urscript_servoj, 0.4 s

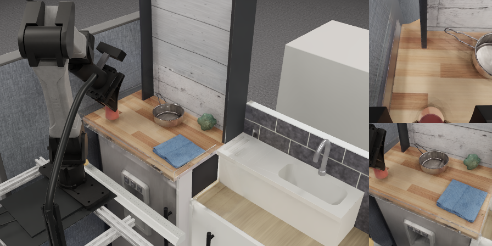R joints 43 81 39 -16 27 34, 255 165 47, 66 0 -76, 2 -100 1, 34. Camera -427 -743 730, 62 56 -55, 67 -74 1
servoj([0.7550, 1.4205, 0.6875, -0.2725, 0.4672, 0.5942])
rq_move(139)

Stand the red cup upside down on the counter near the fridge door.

servoj([0.7554, 1.4347, 0.6788, -0.2442, 0.4693, 0.5996])
rq_move(194)
